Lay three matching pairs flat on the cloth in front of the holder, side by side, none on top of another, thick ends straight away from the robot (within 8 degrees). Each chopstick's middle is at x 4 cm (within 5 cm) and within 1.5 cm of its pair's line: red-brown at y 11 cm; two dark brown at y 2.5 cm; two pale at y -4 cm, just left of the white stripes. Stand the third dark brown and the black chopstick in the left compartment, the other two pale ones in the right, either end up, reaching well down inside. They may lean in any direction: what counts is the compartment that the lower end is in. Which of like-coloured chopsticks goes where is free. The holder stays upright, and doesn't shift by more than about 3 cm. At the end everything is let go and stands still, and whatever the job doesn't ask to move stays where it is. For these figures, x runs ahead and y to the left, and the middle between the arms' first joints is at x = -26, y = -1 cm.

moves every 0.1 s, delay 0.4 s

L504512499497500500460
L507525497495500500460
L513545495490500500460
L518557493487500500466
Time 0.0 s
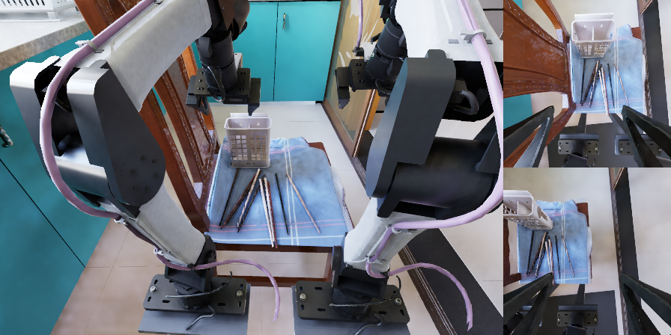C539 R556563373504587549600498495090 L485566377501589545600503491090

L521562494487499499475
L523564495487498498492
L523564496487498498500
L523563497487497498500
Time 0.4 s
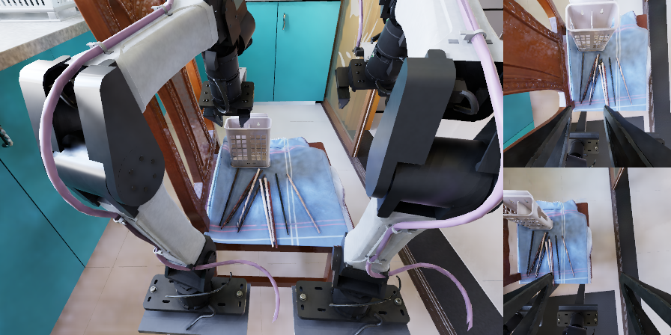C539 R556563373504587549600498495090 L486575375501592538599504490033

L521555497489497498500
L519548497491497498500
L515535497493498498500
L512528497494498498500
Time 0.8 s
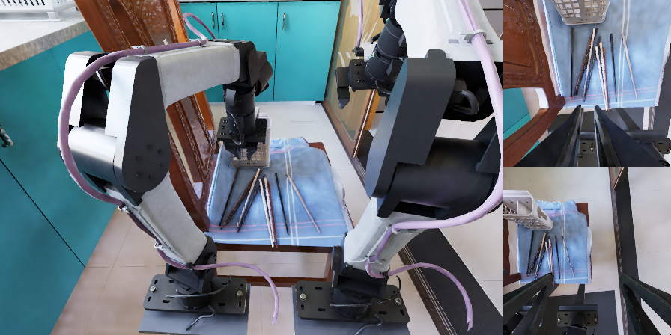C539 R556563373504587549600498495090 L492597372500598522599503489017

L507518497496498498500
L504511496497498499500
L501505495
L500504494
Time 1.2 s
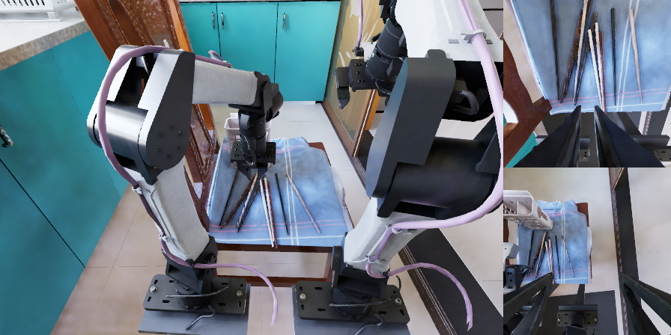C539 R556563373504587549600498495090 L498611372500599512599501489017

L499504493497499501500
L499504493497499501500
L498504493497500501500
L498503495497500501500
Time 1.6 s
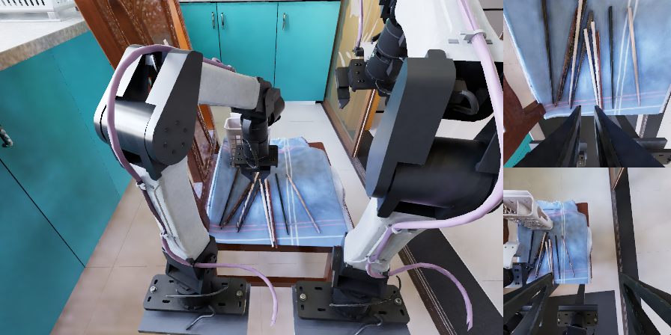C539 R556563373504587549600498495090 L499614372502599512600499490017

L498502496
L499501498
hold
hold
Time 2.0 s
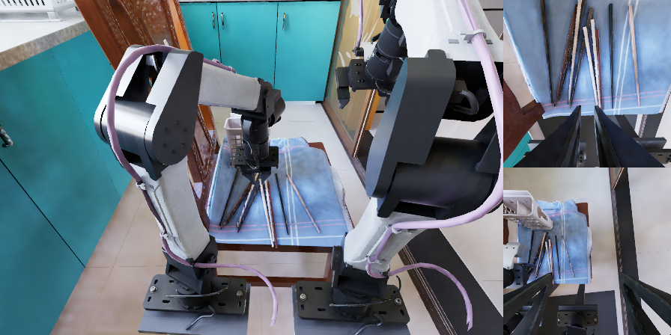C539 R556563373504587549600498495090 L499614372502599511600499491017

hold
hold
hold
hold
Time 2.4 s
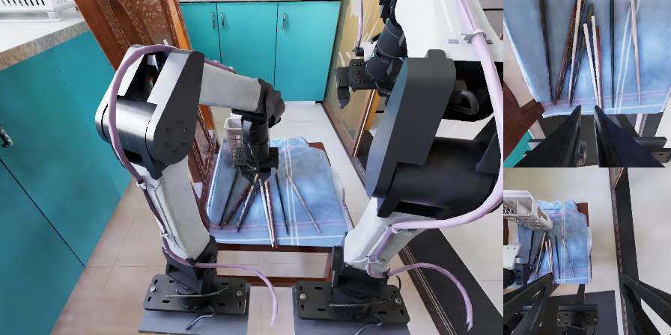C539 R556563373504587549600498495090 L499615371502599510600499491017

hold
L508504512501498500500
L516508524501497500500
L529514543501494500500
L538516558503492499500
L538518559505491498500
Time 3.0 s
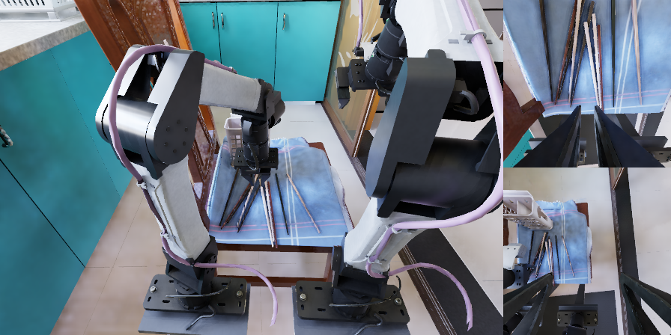C539 R556563373504587549600498495090 L499615371501600509600499491017

L533520551505491498500
L521520534504493499500
L514519523504495500500
L507511514504497500500
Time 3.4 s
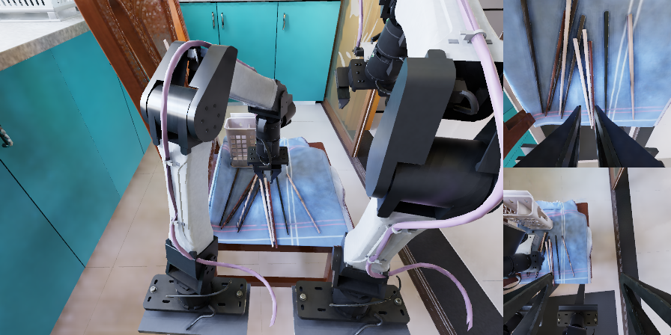C539 R556563373504587549600498495090 L507622382499600505600501496017

L504503511504498500500
L503498510504499500500
L502498509504499500500
L502498508504500500500
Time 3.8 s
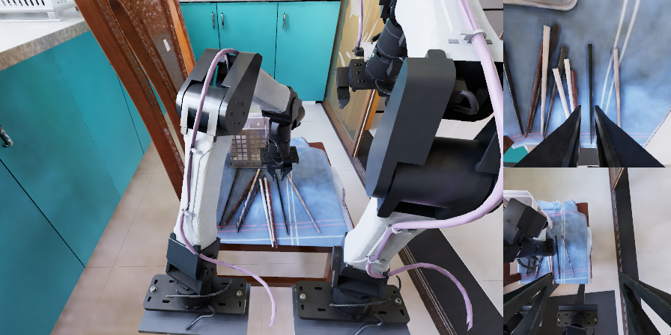C539 R556563373504587549600498495090 L514630391500600506600500502017

L501498508504500500500
L501498507503500500500
L500498505
L500498503
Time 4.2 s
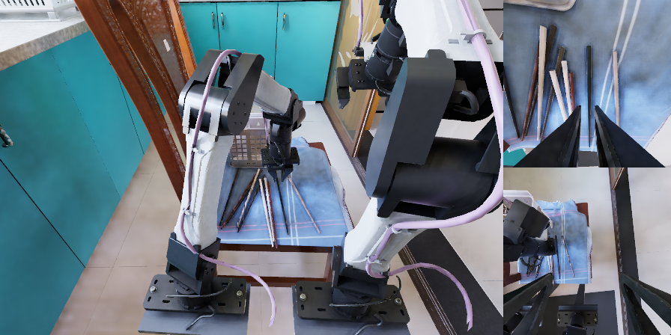C539 R556563373504587549600498495090 L515630392500600507600500503017

hold
hold
hold
L500510501
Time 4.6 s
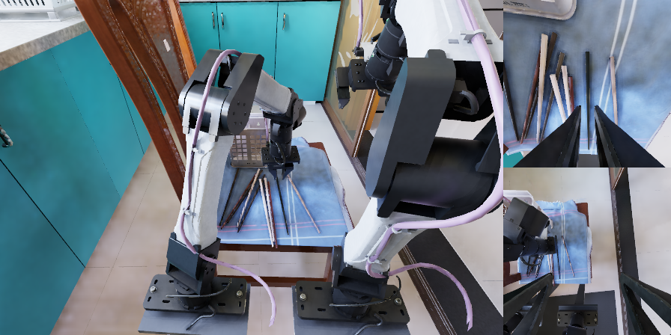C539 R556563373504587549600498495090 L515630394500600509600499503017

L500518502501500500500
L499524502
L498525500501499501500
L498522498
L498518498
L498516498
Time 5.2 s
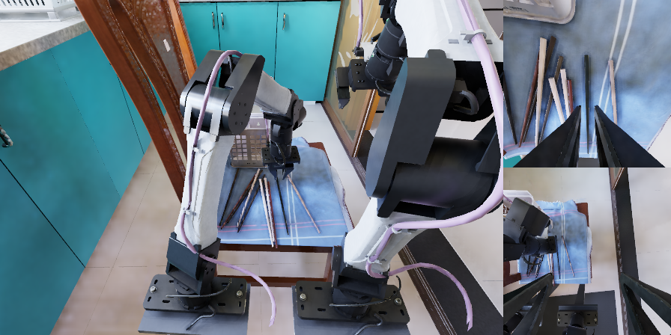C539 R556563373505587549600498495090 L515632395501599511600499503017

L498514496
L497515495
L497515494
L497516494
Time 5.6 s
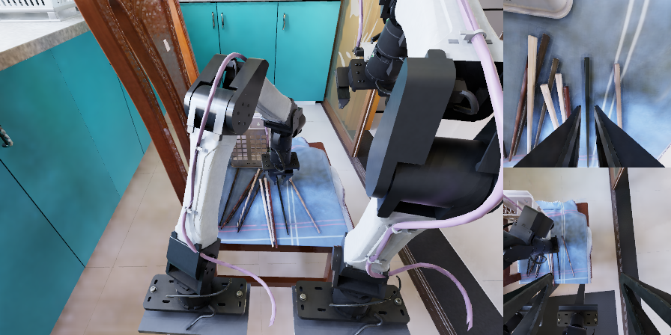C539 R556563373505587549600498495090 L515637396500599512600499503017

L497514493
L497510494
L497508494
L497507494
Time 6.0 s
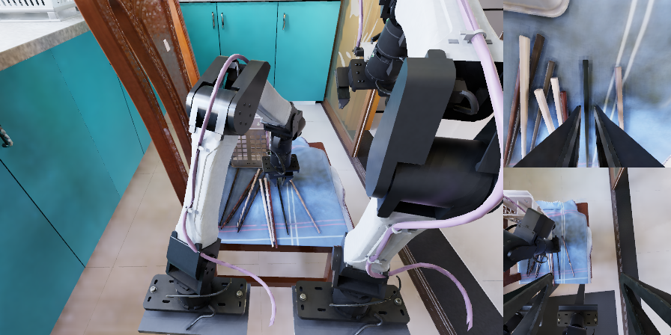C539 R556563373505587549600498495090 L515639396501599513600499503017

L497507494
L497507494
L497507494
L497507494
L497507494
L497506494
L497506494
L497506494
L497507494
L497503494
L497500494
L497501494497500501483
L497501494497500501483
L498501494498500500495
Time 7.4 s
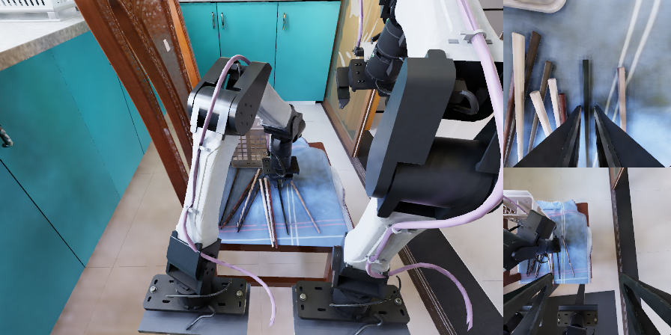C539 R556563373505587549600498495090 L515641396500599513600499503017

L499501495498500500495
L499501495498500500495
L499493495
L499485495
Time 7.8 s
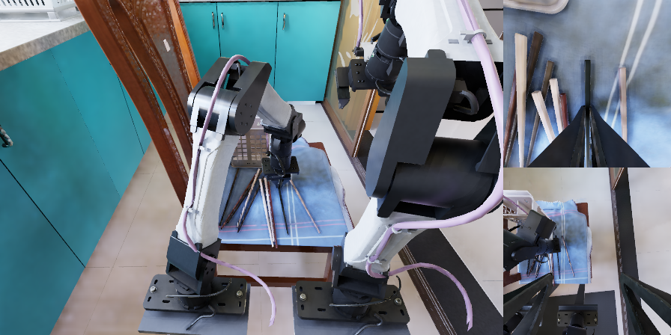C539 R556563373505587549600498495090 L515640396500599513600500504005

L499467496504500500495
L499449496510500500495
L500429500519501500495
L501417505526500500495
L500437508521499500495
L497463507513498501495
L495485505506498502495
L495491504503499501495
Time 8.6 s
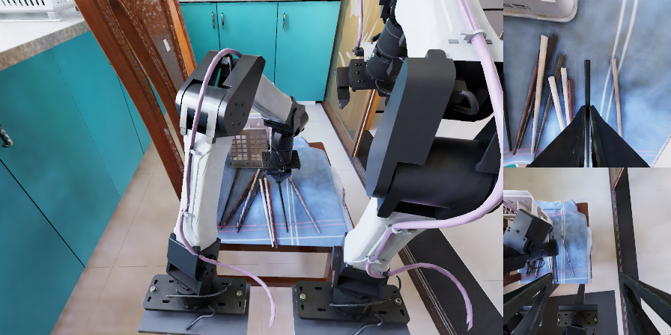C539 R556563373505587549600498495090 L515629394499598521600500502005

L497491504
L498491503
L498492503
L499492503
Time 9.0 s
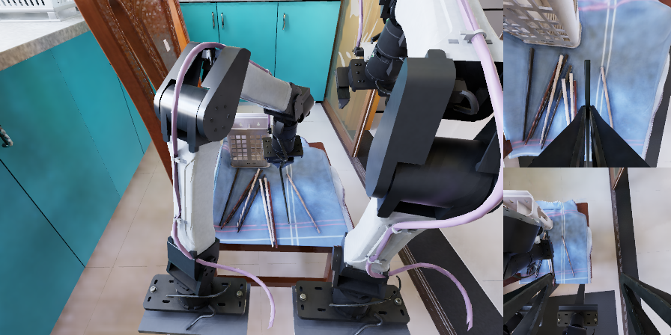C539 R556563373505587549600498495090 L515619394499595532600500503005

L500492503
L501493502
L501494502
L501496502
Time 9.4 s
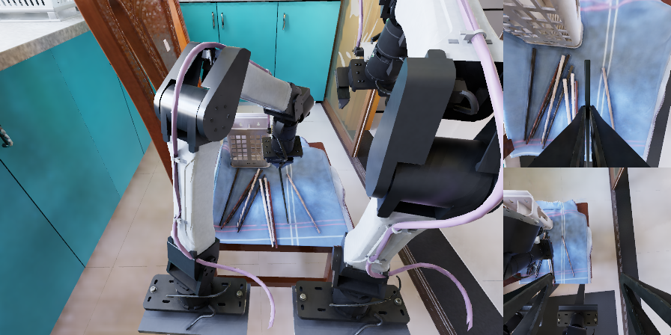C539 R556563373505587549600498495090 L515619394498595532600501503005

L501498501
hold
hold
hold
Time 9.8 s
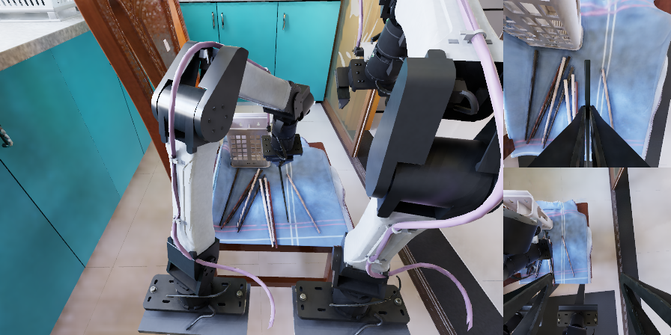C539 R556563373505587549600498495090 L515617395498594534600501503005

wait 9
L495481502506500500495
L490463503512501500495
L485443505518501501495
L480435504521502502495
L477438503521501504495
L475441504520501505495
L475443506520501505495
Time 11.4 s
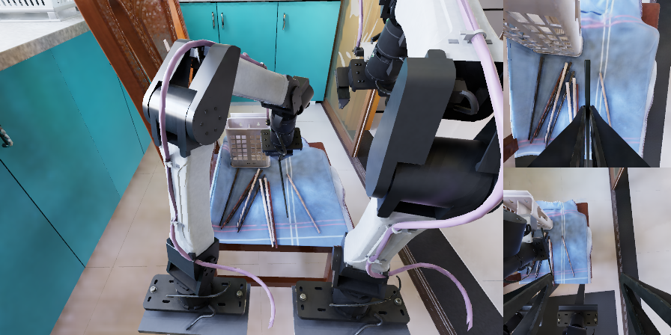C539 R556563373505587549600498495090 L514609396501591541600498502005

L475441509521501505495
L475437515523501504495
L476432521526501503495
L476432530528501501495
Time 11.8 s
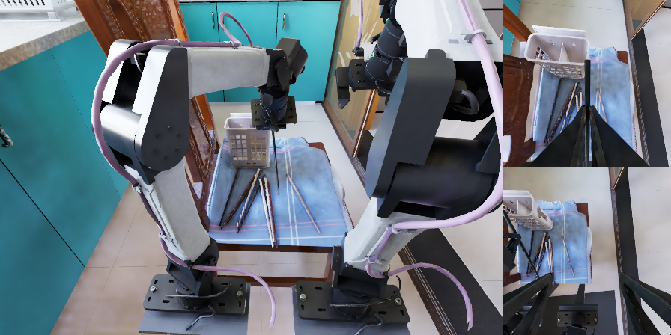C539 R556563373505587549600498495090 L509585397503578563600497499005

L476435536529502501495
L479448542527502500495
L484458545525504499495
L489466546523505498495
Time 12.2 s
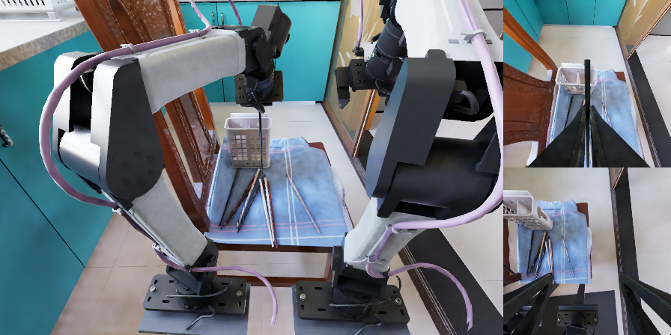C539 R556563373505587549600498495090 L501566399502563578600500497005

L492480548520506498495
L494493552518506499495
L495503554516506499495
L499505543512506499495
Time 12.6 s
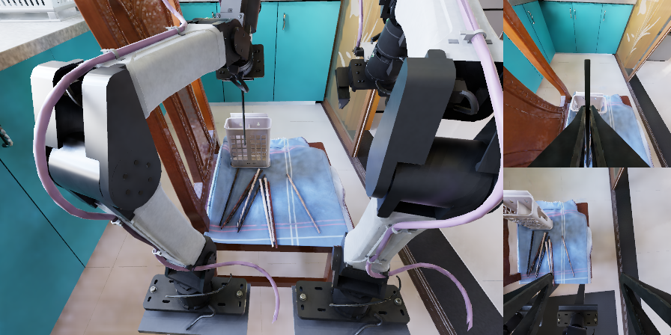C539 R556563373505587549600498495090 L491550409500542591600501500005

L499501541513506498495
L496498543515506498495
L495499542514505498495
L495503540513505498495
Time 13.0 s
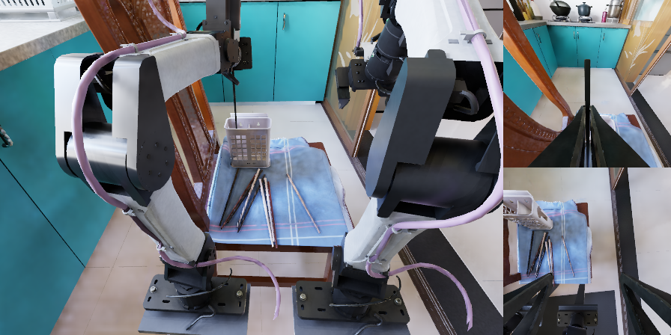C539 R556563373505587549600498495090 L485548422500528596600501500005

L497501535513505498495
L500503525511505498495
L502510515509504499495
L505525507506504499495
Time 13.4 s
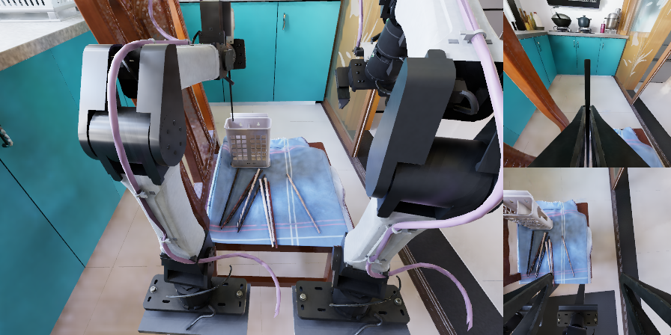C539 R556563373505587549600498495090 L481548433502519598600500498005

L505541504504504499495
L504537504503504499495
L504537504503503499495
L504537504505503499495
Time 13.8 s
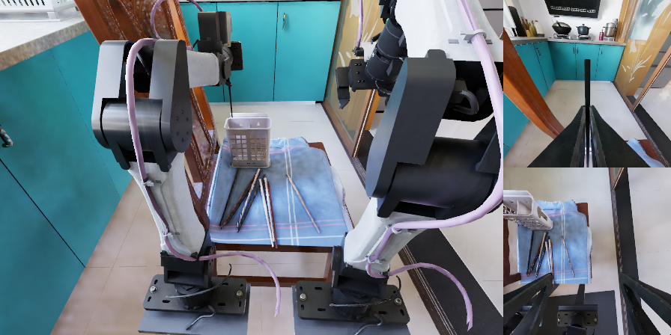C539 R556563373505587549600498495090 L480550439503512599600499497005

L503543503505503499495
L504549502504503499495
L504548501504503499495
L504541500505502499495
